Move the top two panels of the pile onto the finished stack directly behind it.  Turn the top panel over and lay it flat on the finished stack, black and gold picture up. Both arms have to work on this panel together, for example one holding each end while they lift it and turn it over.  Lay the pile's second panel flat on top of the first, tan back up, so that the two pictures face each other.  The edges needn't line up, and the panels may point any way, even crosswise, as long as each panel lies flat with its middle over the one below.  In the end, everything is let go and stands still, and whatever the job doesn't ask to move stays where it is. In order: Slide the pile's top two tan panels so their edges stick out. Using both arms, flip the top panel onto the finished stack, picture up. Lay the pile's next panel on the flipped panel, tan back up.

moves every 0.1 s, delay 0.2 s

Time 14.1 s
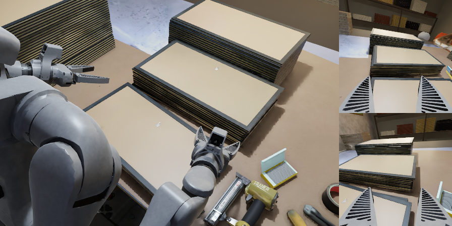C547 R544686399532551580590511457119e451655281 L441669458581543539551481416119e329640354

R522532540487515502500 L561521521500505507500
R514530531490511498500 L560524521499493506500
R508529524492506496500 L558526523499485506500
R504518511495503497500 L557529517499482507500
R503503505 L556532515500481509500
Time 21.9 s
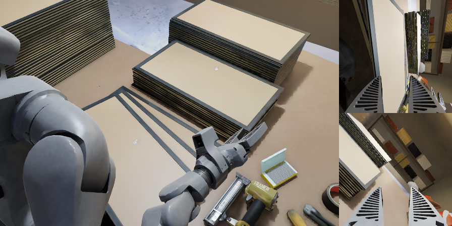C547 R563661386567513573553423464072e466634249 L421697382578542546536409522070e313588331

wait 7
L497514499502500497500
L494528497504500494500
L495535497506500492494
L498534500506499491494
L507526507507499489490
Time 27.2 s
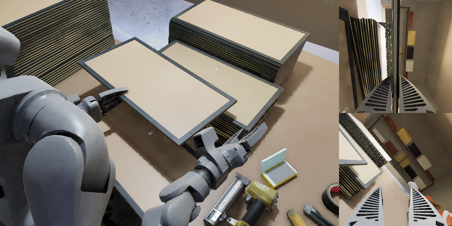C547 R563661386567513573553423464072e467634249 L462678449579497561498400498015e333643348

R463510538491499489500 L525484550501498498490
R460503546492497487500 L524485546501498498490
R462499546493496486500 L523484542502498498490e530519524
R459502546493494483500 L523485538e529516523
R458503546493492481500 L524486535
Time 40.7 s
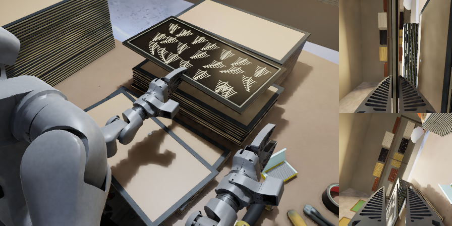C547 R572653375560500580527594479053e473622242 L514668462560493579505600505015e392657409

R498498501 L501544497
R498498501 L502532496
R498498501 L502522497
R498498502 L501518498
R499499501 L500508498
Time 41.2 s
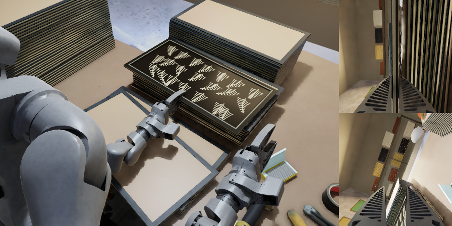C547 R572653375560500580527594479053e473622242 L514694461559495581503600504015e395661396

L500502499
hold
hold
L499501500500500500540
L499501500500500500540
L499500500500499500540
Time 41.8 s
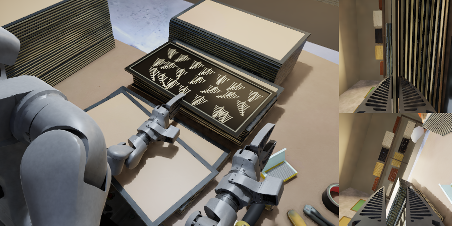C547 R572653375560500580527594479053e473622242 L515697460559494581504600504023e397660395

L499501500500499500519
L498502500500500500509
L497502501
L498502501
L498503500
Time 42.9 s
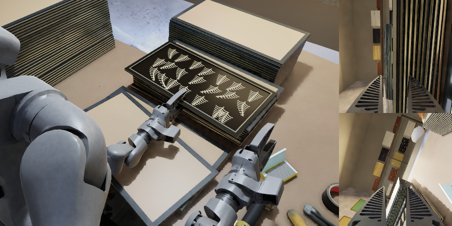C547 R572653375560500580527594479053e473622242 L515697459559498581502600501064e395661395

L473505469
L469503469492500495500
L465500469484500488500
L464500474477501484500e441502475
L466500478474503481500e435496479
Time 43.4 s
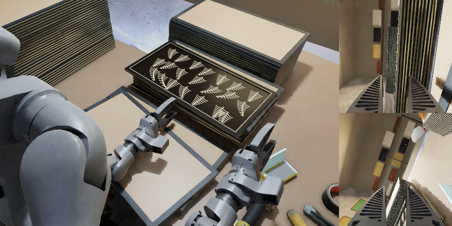C547 R572653375560500580527594480053e473622242 L501696443559501581511599491064e379663386

L468499478472505481500
L469497479472506481500
L469496479472505481500
L469496478472505482500
L469496477471504483500
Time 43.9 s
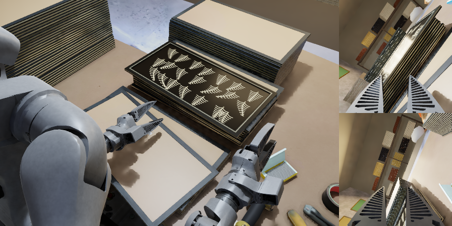C547 R572653375560500580527594480053e473622242 L486693435567517572541573445064e349658379

L469496476471503484500
L470497475471500484500
L470498474470499485500
L470500474470497486500
L471500474470496486500e470464475
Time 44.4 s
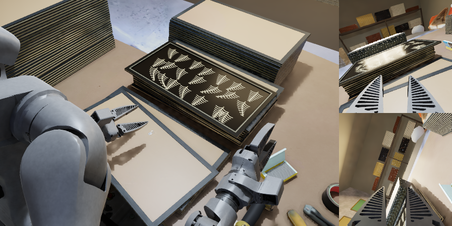C547 R572653375560500580527594479053e473622242 L473691427575529559554525420064e326644375

L471502475469494487500e475465472
L470502475469492488500
L471502476470490488506
L472503476470489489506
L472505477470488489505
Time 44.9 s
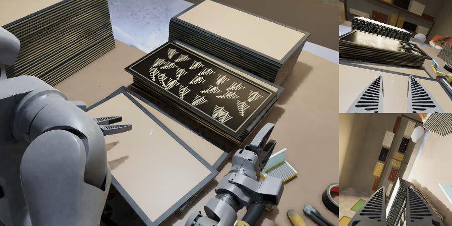C547 R572653375560500580527594479053e473622242 L458690414578539548561461431067e312625364

L473505477470488489500
L471507477471487488500
L471507477472487488500
L467513477472487488500
L466516475473487487500e495470486
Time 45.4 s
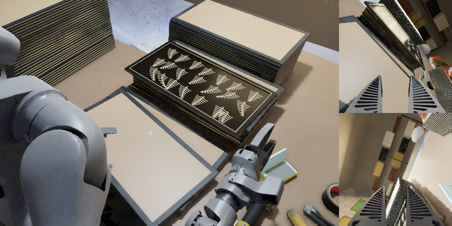C547 R572653375560500580527594479053e473622242 L446691404579545542557421478071e306610354

L463524476477486487500e499480484
L462531475480486486500
L475522484488492493500
L491511492496498500500
L499502497
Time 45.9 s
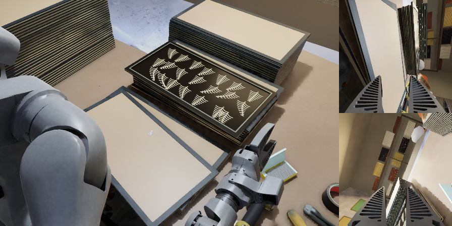C547 R572653375560500580527594479053e473622242 L432698395580541544537409518071e305601350

L499502497
L499502498
L499502498
L499502497
L499502497
L499502498
L499502498
L499502498
L499502498
L499502498
L499502498
L499501498
L496516497502501497496
L493530495503501493500
L495536497504500491495
L498535500505499491500
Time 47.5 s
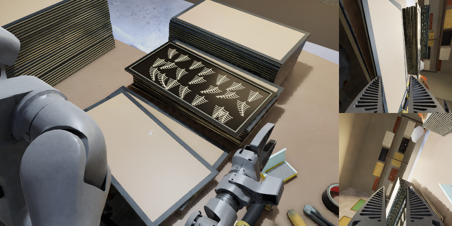C547 R572653375560500580527594479053e473622242 L430703393581539544534408519068e306605349

L507527507506499490491
L516518512507500488492
L521511515507500487490
L522508516506500488494
L522506516506499488491
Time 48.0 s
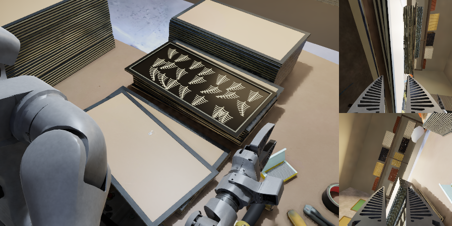C547 R572653375560500580527594479053e473622242 L433717394587516547514401508053e317628352

L522506515506499488494
L514505511504500493500
L506502507
L502500501500500500460e502500496
L501499499500500500460e501499495
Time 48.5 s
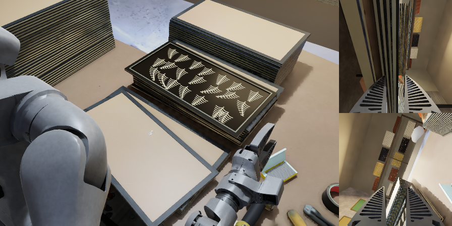C547 R572653375560500580527594479053e473622242 L440719399588500548500400500044e327642356

L500500499499500500478
L500500500499500500486
L500500500500500500486
L499500500500500500486
hold
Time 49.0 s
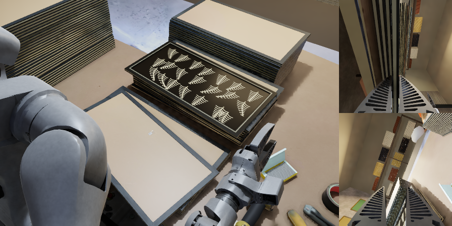C547 R572653375560500580527594479053e473622242 L441719399588500548500400500015e327642355

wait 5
L500480500500500499490
L500461500501500498490
L500449499501500497490
L499448499501500497490
L499448499502500497490
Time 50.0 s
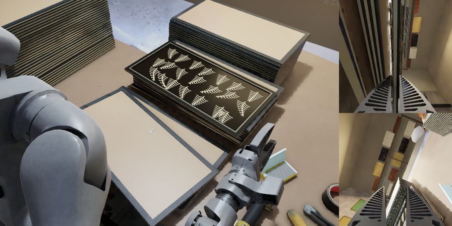C547 R572653375560500580527594479053e473622242 L441710399588499548499400500016e323637353

L499449500502499498490e484470486
L510457514501499498490e492481489
L522464526500498498490
L534476539501498498490
L539487548501497498490
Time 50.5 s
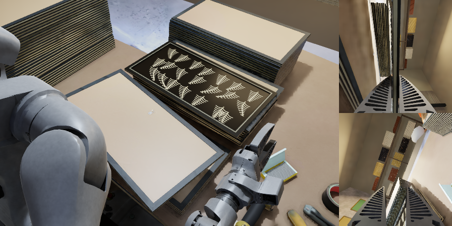C547 R572653375560500580527594479053e473622242 L443688402588496548497400498016e316626349

L542491554501497497490
L544489555501497497490
L545489553502497497490
L545490553502497497490e536537515
L544491552501498498490e538535516
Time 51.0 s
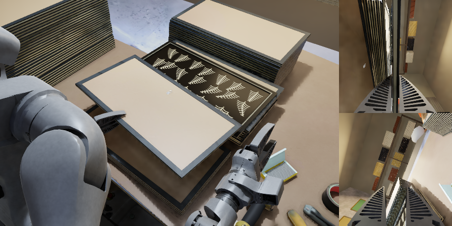C547 R572653375560500580527594479053e473622242 L462686426585497552497400498016e325638354

L542490551501498498490
L540491545501498498490
L539493542501498498490
L538498532501499497490
L537502525501499497490
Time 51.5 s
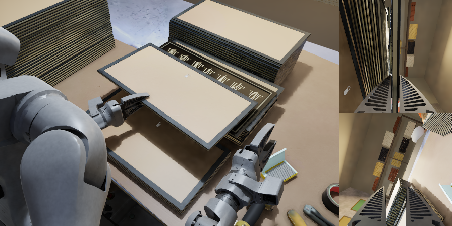C547 R572653375560500580527594479053e473622242 L482686449583497555497400498016e341654363

L527506516
L517507512
L508510506
L505509503
L503504502
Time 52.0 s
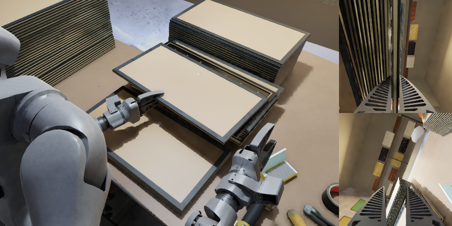C547 R572653375560500580527594479053e473622242 L494693458583495556496400498016e354661372

L502501501
hold
hold
hold
hold
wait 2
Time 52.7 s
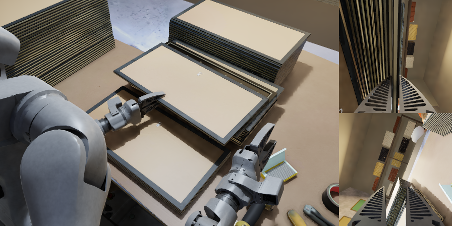C547 R572653375560500580527594479053e473622242 L495694458582494556495400497016e356661373

hold
L501499500500500500540
L501499500500500500540
L500500500500500500540
L500500501500500500518
L500500501500500500509
hold
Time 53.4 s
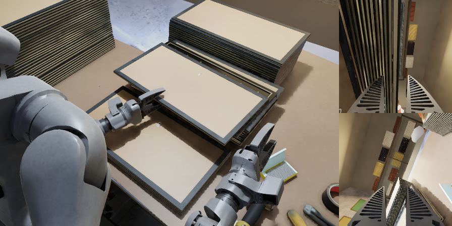C547 R572653375560500580527594479053e473622242 L495694458582494556494400497063e356661373

hold
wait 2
L499502500499500503500
L499504500498500504500
L487502492499500503500
L476501484
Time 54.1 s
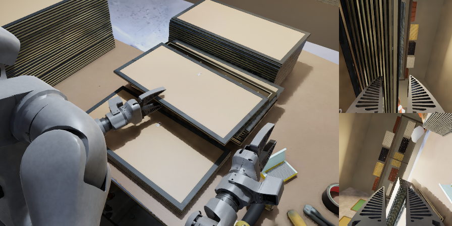C547 R572653375560500580527594479053e473622242 L495695458583497556497400499065e354660372

L470503480
L469503480
L468501481
L467499482
L464492489
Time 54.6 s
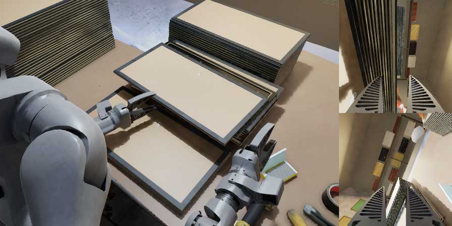C547 R572653375560500580527594479053e473622242 L482694450583498556498400499065e345656366

L462485495
L477490497e483487489
L493499495e496495492
L500500497
hold
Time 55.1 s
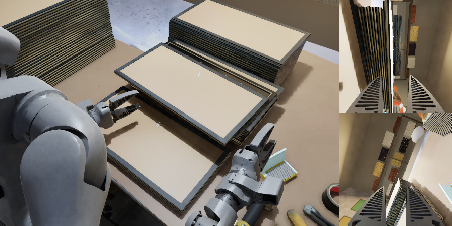C547 R572653375560500580527594479053e473622242 L469690448583498556498400499065e335649361

hold
hold
hold
hold
hold
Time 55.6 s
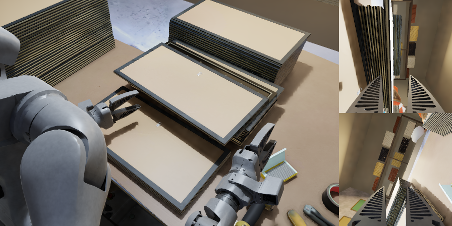C547 R572653375560500580527594479053e473622242 L470690448583498556498400499065e335649360

hold
hold
hold
hold
hold
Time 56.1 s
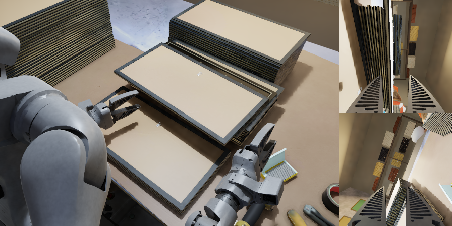C547 R572653375560500580527594479053e473622242 L469690448583498556498400499065e335649360

hold
hold
hold
hold
hold
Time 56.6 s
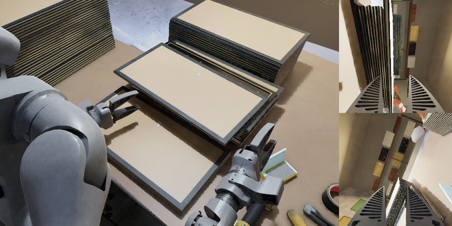C547 R572653375560500580527594479053e473622242 L469690448583498556499400499065e335649360

done
